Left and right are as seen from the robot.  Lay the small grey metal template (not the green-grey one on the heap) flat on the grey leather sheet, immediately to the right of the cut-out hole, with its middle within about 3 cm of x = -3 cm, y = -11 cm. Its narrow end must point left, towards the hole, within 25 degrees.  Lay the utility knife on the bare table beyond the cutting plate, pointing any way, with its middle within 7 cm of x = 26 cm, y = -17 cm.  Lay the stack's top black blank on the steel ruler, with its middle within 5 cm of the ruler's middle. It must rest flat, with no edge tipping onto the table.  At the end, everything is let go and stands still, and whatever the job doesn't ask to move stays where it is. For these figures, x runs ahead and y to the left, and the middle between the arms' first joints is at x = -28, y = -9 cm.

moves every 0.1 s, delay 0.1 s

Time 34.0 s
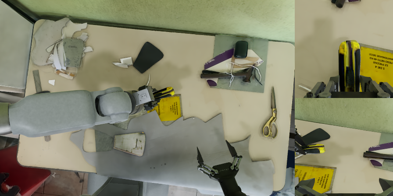C587 R555683219481557580598502522102e541644073 L513712263546587518537499407034e397606238

L506503547501471500490
L505509549501471500490
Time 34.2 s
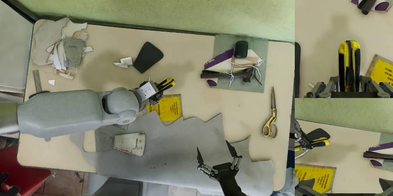C587 R555683219481557580598502522102e541644073 L514712271541587528557499418034e402607239

L505520539501474500490
L504529528500479500490e536509500
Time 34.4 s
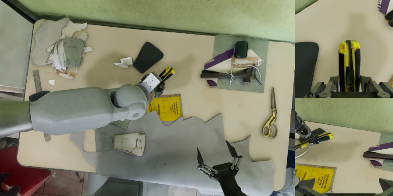C587 R555683219481557580598502522102e541644073 L515715280535587536572500431034e408611239

L500530515500485500490e531500500
L497523513502490501490
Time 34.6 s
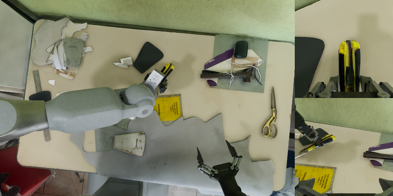C587 R555683219481557580598502522102e541644073 L517721283530587539581498442034e414613239

L496517507501495501490
L498514502e513495500
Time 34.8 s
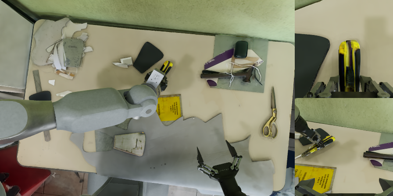C587 R555683219481557580598502522102e541644073 L516725285527587542584499446034e418613238

L499509502e512490501
L499504504
